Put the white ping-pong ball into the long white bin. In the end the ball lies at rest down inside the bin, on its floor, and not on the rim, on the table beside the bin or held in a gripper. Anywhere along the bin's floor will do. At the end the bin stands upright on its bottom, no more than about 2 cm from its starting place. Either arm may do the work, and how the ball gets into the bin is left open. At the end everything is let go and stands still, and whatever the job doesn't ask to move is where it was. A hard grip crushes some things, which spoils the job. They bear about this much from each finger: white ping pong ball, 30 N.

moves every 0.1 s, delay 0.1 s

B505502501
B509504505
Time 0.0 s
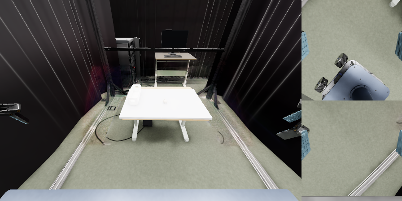C535 R623578314499596529574481564086 L375580311500596527575482564086 E500536

B514506508
B517507509
B518507511
B518507511
B517507511
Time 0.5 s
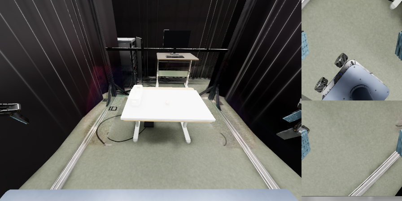C535 R623578314499596529574481564086 L375580311500596527575482564086 E500536

B517507511
B517507511
B517508511
B517508511
B517508511
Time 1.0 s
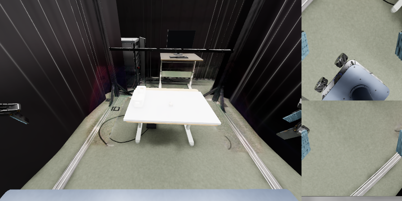C535 R623578314499596529574481564086 L375580311500596527575482564086 E500536

B517507511
B517507512
B518507511
B518507511
B518507511
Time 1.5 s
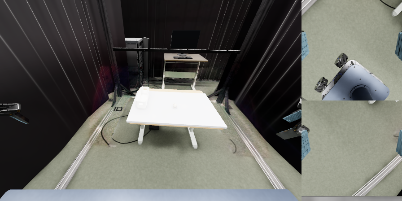C535 R623578314499596529574481564086 L375580311500596527575482564086 E500536

B517508511
B517508511
B517508512
B517507512
B518507511
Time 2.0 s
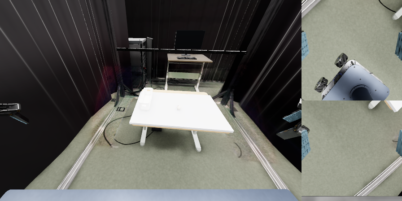C535 R623578314499596529574481564086 L375580311500596527575482564086 E500536

B517507511
B517507511
B517507511
B517507511
B518507511
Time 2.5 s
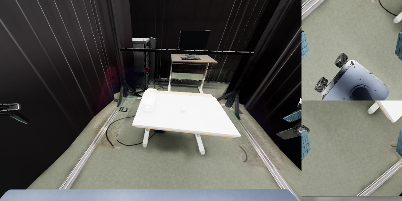C535 R623578314499596529574481564086 L375580311500596527575482564086 E500536

B518508511
B518508511
B518508511
B517507511
B517507511
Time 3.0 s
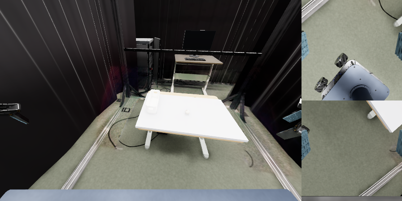C535 R623578314499596529574481564086 L375580311500596527575482564086 E500536

B517507512
B517507512
B518507512
B518507511
B518507511
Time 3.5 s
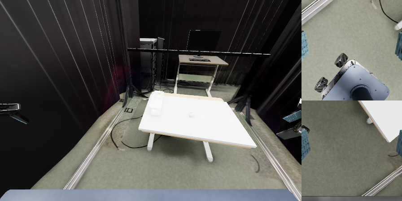C535 R623578314499596529574481564086 L375580311500596527575482564086 E500536

B517508511
B517508511
B517508511
B517507511
B518507511
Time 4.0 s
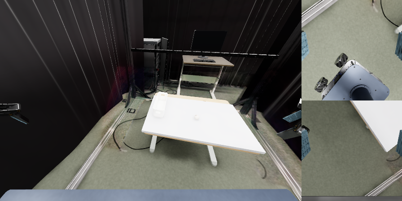C535 R623578314499596529574481564086 L375580311500596527575482564086 E500536

B518507511
B518507511
B517507511
B517507511
B517507511
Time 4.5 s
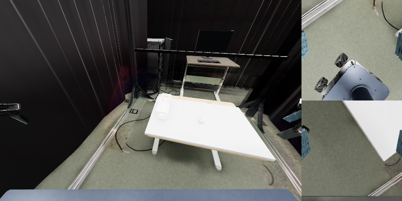C535 R623578314499596529574481564086 L375580311500596527575482564086 E500536

B517507511
B518507511
B518508511
B518508512
B518508512
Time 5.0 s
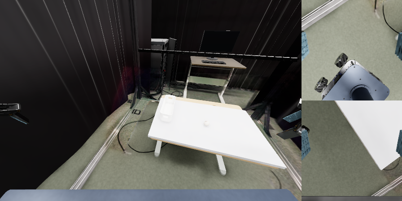C535 R623578314499596529574481564086 L375580311500596527575482564086 E500536

B517507511
B517507511
B517507511
B517507511
B518507511
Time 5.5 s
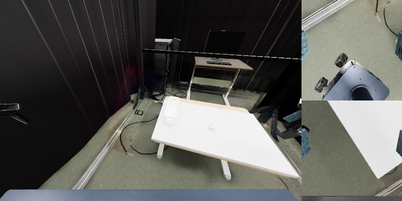C535 R623578314499596529574481564086 L375580311500596527575482564086 E500536

B518507511
B518507511
B518507511
B517507511
B517507511
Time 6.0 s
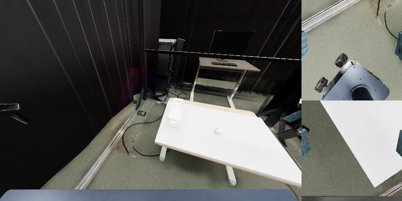C535 R623578314499596529574481564086 L375580311500596527575482564086 E500536

B517507512
B517507511
B518507511
B518507511
B518507511
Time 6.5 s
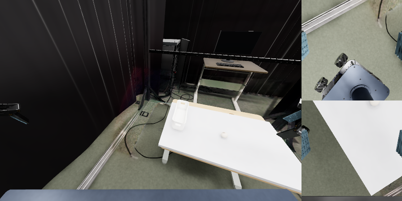C535 R623578314499596529574481564086 L375580311500596527575482564086 E500536

B518508512
B517508511
B517507511
B517507511
B517507511
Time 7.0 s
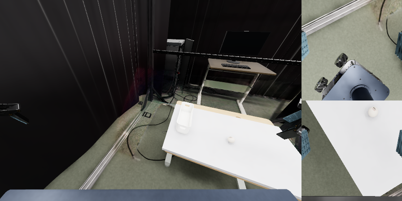C535 R623578314499596529574481564086 L375580311500596527575482564086 E500536

B518507511
B518507511
B518507511
B518507511
B517507511
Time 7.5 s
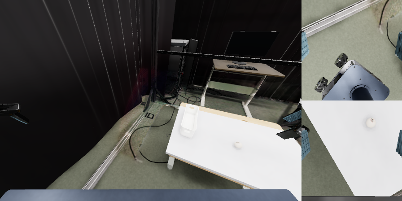C535 R623578314499596529574481564086 L375580311500596527575482564086 E500536

B517507511
B513505508
B508503505
hold
hold
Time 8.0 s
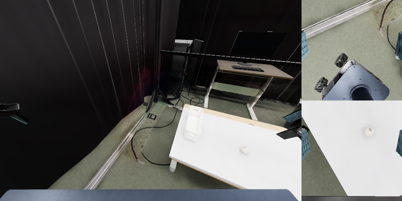C535 R623578314499596529574481564086 L375580311500596527575482564086 E500536

hold
hold
R505510506498497500486
R511521511496495499486
R518536518494494498490
R522547523493492498500
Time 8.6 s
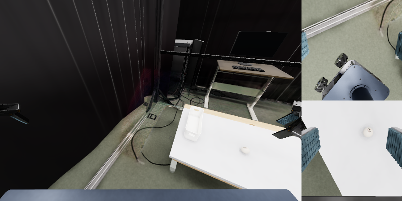C535 R626584318498597526570483569069 L375580311500596527575482564086 E500536

R524555523492491499500
R524558524491491499500
R522558522491491498500
R520561519491491498500
R516560516492491498500
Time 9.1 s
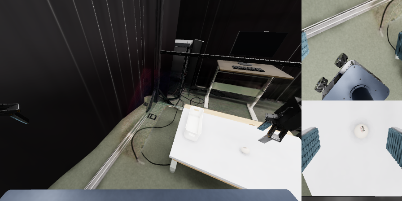C535 R638613331498599511556492583070 L375580311500596527575482564086 E500536

R513560513492491498500
R508549507493493499500
R503537501495494499500
R501519500497497499500
R499504499
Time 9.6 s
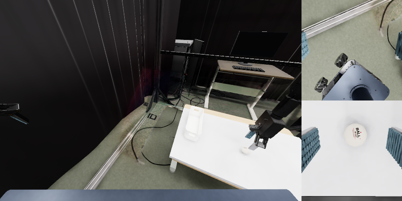C535 R643638336500600500544500590070 L375580311500596527575482564086 E500536

R499500500
hold
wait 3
R505508499
R509517498
R509525498
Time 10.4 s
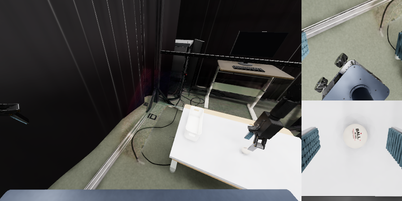C535 R644641336500600499543501590070 L375580311500596527575482564086 E500536

R508530498
R506526498500500500488
R503520499500500500488
R501515499500500500487
R500511499
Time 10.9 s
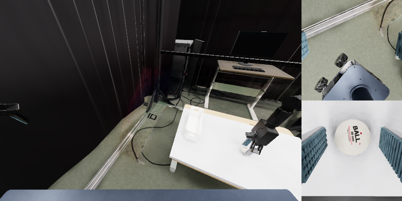C535 R647653335500600500544500590055 L375580311500596527575482564086 E500536

R500505499500500500482
R501501500500500500482
R501500500500500500488
hold
hold
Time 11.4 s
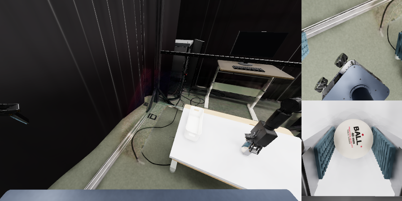C535 R647655335500600500544500590038 L375580311500596527575482564086 E500536

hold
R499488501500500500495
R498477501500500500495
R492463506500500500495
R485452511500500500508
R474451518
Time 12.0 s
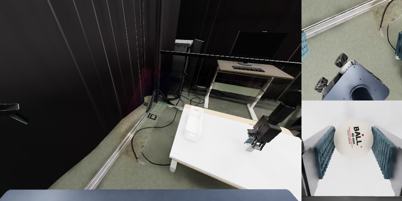C535 R645644336501600499544501590038 L375580311500596527575482564086 E500536

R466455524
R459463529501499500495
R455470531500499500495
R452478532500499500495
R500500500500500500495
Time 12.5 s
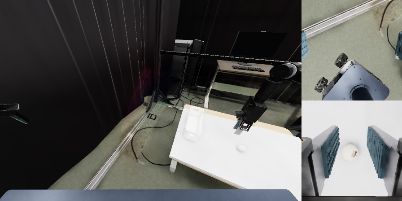C535 R625624350500600499544500590030 L375580311500596527575482564086 E500536

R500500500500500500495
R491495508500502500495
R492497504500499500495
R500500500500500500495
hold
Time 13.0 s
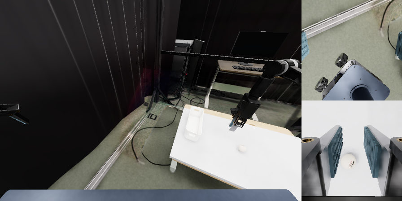C535 R622623352500600499544501590021 L375580311500596527575482564086 E500536

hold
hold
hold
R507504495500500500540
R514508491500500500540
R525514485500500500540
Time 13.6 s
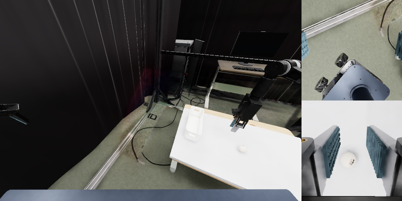C535 R624623350500600499545501590039 L375580311500596527575482564086 E500536

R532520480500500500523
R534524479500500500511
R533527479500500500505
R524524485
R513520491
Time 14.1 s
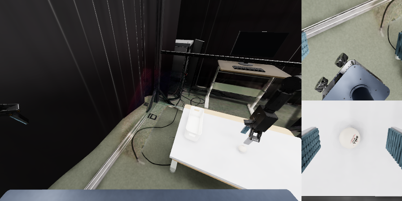C535 R640635341500600500544500590069 L375580311500596527575482564086 E500536

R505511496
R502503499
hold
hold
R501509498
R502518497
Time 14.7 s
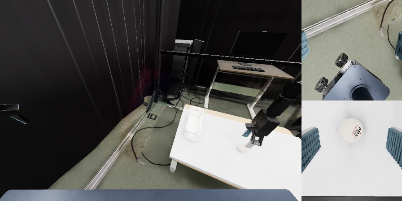C535 R642640339500600500544500590069 L375580311500596527575482564086 E500536

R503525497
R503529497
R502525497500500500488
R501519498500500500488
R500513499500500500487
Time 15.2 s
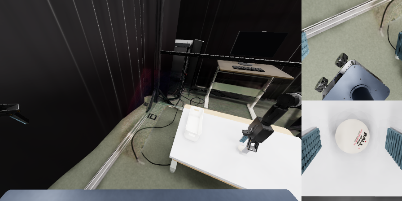C535 R643652338500600500544500590062 L375580311500596527575482564086 E500536

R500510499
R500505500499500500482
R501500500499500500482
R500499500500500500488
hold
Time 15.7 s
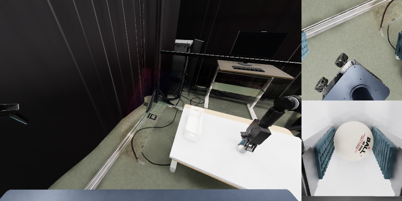C535 R643656338500600499544501590038 L375580311500596527575482564086 E500536

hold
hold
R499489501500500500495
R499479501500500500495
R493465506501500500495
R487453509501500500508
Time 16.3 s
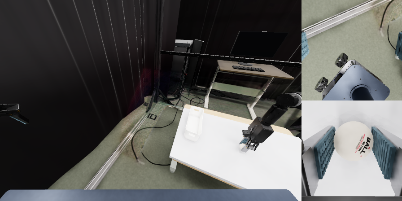C535 R643649338500600499544501590038 L375580311500596527575482564086 E500536

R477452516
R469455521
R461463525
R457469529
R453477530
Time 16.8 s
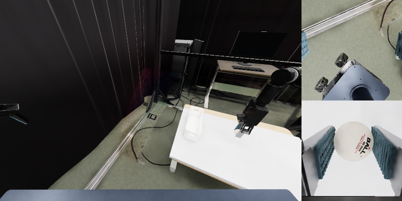C535 R628627348500600500544500590038 L375580311500596527575482564086 E500536

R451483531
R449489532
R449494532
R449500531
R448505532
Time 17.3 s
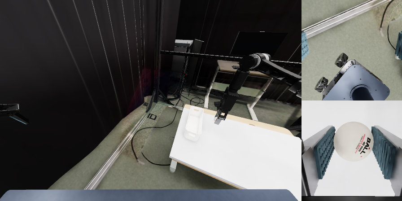C535 R602620365500600500544500590038 L375580311500596527575482564086 E500536

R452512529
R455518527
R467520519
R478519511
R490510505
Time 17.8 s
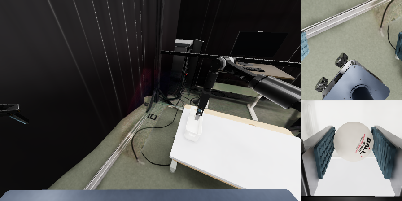C535 R580628378500600500544500590038 L375580311500596527575482564086 E500535

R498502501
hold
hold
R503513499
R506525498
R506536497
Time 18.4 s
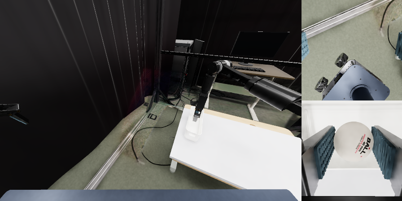C535 R579633379500600500543500590038 L375580311500596527575482564086 E500535

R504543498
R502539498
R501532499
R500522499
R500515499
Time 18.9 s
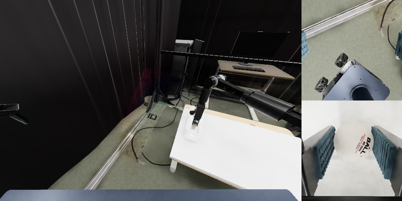C535 R580651378500600500543500590038 L375580311500596527575482564086 E500535

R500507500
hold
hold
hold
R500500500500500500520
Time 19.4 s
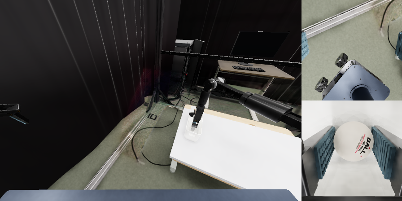C535 R580654378500600500543500590038 L375580311500596527575482564086 E500535

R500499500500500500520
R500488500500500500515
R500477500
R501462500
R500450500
